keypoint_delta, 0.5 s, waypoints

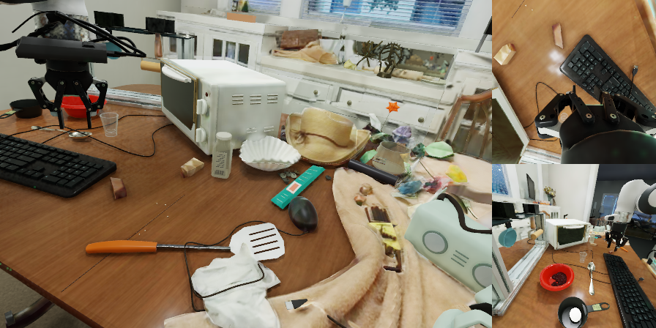R -344 248 604, -1 100 -4, -92 -2 -38, 49. Camera 352, 5 45 89, 99 -11 0

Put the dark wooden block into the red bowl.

R611531405501499519501502500
